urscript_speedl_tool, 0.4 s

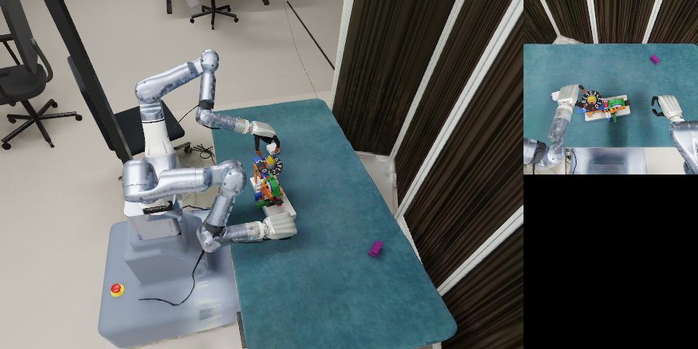R 57 986 625, -9 75 66, 94 -15 30, 14, tips -19 100 101, -38 114 130, -34 77 77, -48 82 64, -65 80 58. L 19 942 963, 17 87 -46, 94 -1 34, 60, tips -3 88 128, 11 136 149, 13 82 72, 32 78 72, 49 80 66. Camera 1142, -1 75 67, 100 1 0

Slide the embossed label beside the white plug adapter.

speedl(in_tool([-0.093, -0.055, -0.096, -0.23, -0.11, -0.07]), a=5) # right
rq_move(191) # right
set_thumb([-0.003, -0.003, 0.007]) # right
set_index([-0.001, 0.008, 0.003]) # right
set_middle([0.000, 0.000, 0.000]) # right
set_ring([0.000, 0.000, 0.000]) # right
set_little([0.000, 0.000, 0.000]) # right
speedl(in_tool([0.067, -0.026, 0.000, -0.01, -0.48, 0.00]), a=5) # left
rq_move(121) # left
set_thumb([0.000, 0.000, 0.000]) # left
set_index([0.000, 0.000, 0.000]) # left
set_middle([0.000, 0.000, 0.000]) # left
set_ring([0.000, 0.000, 0.000]) # left
set_little([0.000, 0.000, 0.000]) # left
